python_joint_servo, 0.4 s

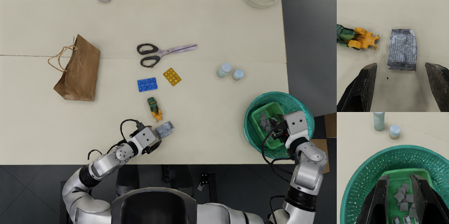R joints 19 -82 -43 3 48 42 50, 262 -369 171, 72 17 -67, 35 -93 14, 22. L joints -20 33 -29 -45 -40 71 2, 219 2 38, 44 -62 -65, -81 -58 1, 54. Camera 163 4 855, 17 -6 -98, 0 -100 6
right.servo_j([0.337, -1.430, -0.745, 0.060, 0.835, 0.739, 0.871])
right.gripper.move(0.022)
left.servo_j([-0.356, 0.574, -0.507, -0.779, -0.694, 1.240, 0.031])
left.gripper.move(0.054)

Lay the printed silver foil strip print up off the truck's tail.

left.servo_j([0.004, 0.818, -0.319, -0.948, -0.627, 0.784, -0.168])
